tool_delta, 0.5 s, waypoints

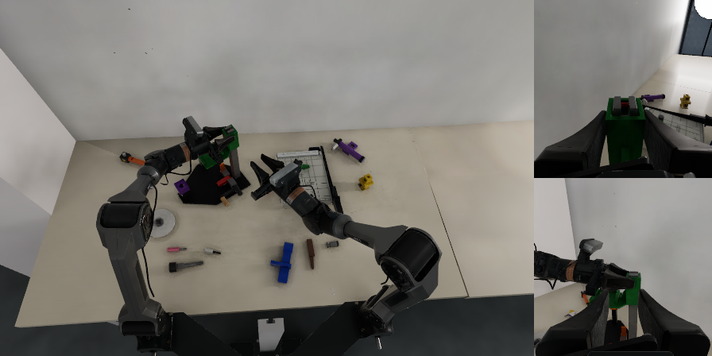R -20 719 497, -67 -5 74, 74 3 67, 29. L -123 769 635, 81 13 57, 57 0 -82, 36. Camera 992, 0 85 53, 100 0 0

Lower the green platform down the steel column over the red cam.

R500500501500499500500 L504500499500500500498
